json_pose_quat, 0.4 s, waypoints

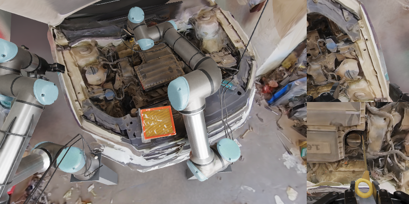R 733 91 312, 50 19 -84, -35 94 0, 34. L 380 456 416, 47 2 -88, -4 100 0, 87. Camera -192 -3 1046, 51 -3 -86, -6 -100 0
{"right": {"position": [0.733, 0.091, 0.312], "rotation": [0.276, -0.173, 0.944, 0.049], "gripper": 0.034}, "left": {"position": [0.380, 0.456, 0.416], "rotation": [0.245, -0.020, 0.969, 0.006], "gripper": 0.087}}

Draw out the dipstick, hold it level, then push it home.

{"right": {"position": [0.733, 0.091, 0.188], "rotation": [0.277, -0.166, 0.945, 0.050], "gripper": 0.000}, "left": {"position": [0.380, 0.456, 0.417]}}
